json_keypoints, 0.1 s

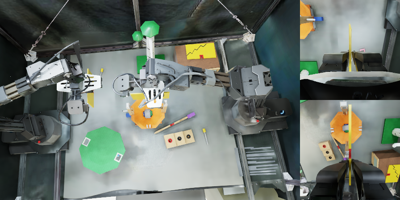R 49 -48 309, 4 -5 -100, 100 -7 4, 4. L 106 214 254, 1 2 -100, 1 100 2, 4. Camera -184 -12 1019, 28 -1 -96, -9 -100 -1
{"right": {"points": [44.6, -41.8, 428.3, 37.0, -47.4, 308.1, 60.7, -49.0, 309.0]}, "left": {"points": [104.5, 211.7, 373.5, 105.8, 225.5, 253.7, 105.4, 202.0, 253.3]}}

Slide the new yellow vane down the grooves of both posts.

{"right": {"points": [43.5, -38.4, 430.6, 34.0, -37.3, 310.6, 53.9, -37.8, 310.7]}, "left": {"points": [104.4, 211.5, 373.4, 105.7, 223.7, 253.6, 105.4, 203.7, 253.3]}}
